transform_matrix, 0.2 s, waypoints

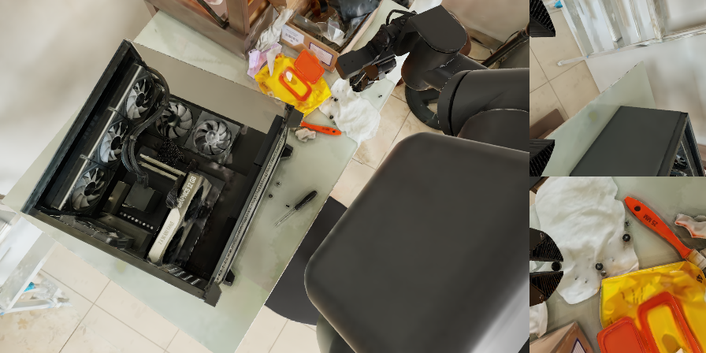R 182 -465 66, 9 3 -100, 86 -51 6, 10. L 268 546 265, 71 -41 -58, -50 -87 0, 105. Camera 168 48 897, 11 -17 -98, -84 -54 0
right matrix: 0.501 0.861 0.091 0.182 0.863 -0.505 0.029 -0.465 0.071 0.064 -0.995 0.066; gripper: 0.010
left matrix: 0.504 -0.499 0.705 0.268 -0.288 -0.867 -0.407 0.546 0.814 0.002 -0.580 0.265; gripper: 0.105

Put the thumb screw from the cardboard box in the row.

right matrix: 0.249 0.963 0.106 0.173 0.966 -0.255 0.051 -0.419 0.076 0.090 -0.993 0.064; gripper: 0.000
